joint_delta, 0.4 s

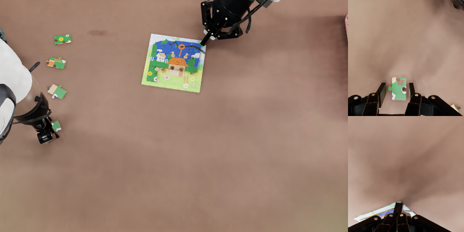R joints 12 47 19 -96 27 131 50, 501 -103 18, -35 44 -83, -69 -72 -10, 0. L joints -88 10 35 -160 -35 164 -136, 254 268 16, -5 -3 -100, 88 46 -6, 42. Camera -4 -24 866, 33 0 -94, 3 -100 1

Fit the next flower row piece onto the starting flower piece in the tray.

R500500500500500500500501 L500501499501498500501480
